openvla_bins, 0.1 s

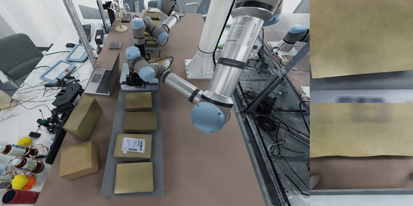R -109 -308 1142, 1 70 71, 100 1 -2, 88. L -115 -125 1009, 0 44 90, -100 -1 1, 88. Camera 918, 0 -58 -81

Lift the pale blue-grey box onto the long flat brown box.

128 124 123 128 128 128 255 128 125 123 128 128 128 255
